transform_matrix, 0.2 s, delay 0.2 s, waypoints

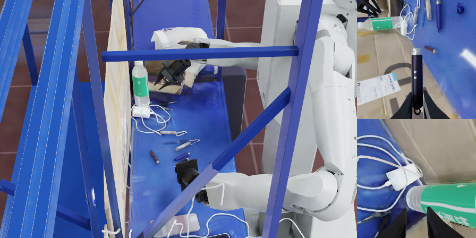R 490 -243 129, 69 11 -72, 65 -54 54, 23. L 433 203 135, 33 -85 -40, -10 39 -91, 12. Camera 503 1522 1564, -4 -74 -68, -100 5 0
right matrix: 0.328 0.649 0.687 0.490 0.835 -0.539 0.110 -0.243 0.441 0.537 -0.719 0.129; gripper: 0.023
left matrix: -0.940 -0.105 0.326 0.433 -0.340 0.392 -0.855 0.203 -0.038 -0.914 -0.404 0.135; gripper: 0.012

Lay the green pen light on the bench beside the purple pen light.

right matrix: 0.442 0.707 0.552 0.455 0.865 -0.500 -0.053 -0.323 0.238 0.501 -0.832 0.107; gripper: 0.024
left matrix: -0.937 -0.115 0.329 0.433 -0.347 0.386 -0.854 0.202 -0.029 -0.915 -0.402 0.135; gripper: 0.000
